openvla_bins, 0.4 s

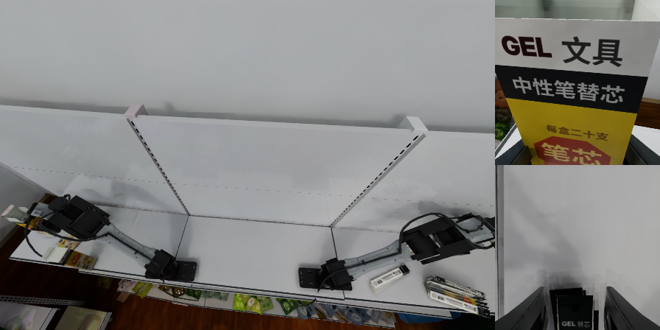R 825 349 799, 27 60 75, 1 78 -63, 41. L -883 244 788, -98 20 1, -15 -75 64, 50. Camera 882, 0 -62 -78

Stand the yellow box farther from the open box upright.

128 130 129 129 129 127 107 128 127 127 129 124 128 198
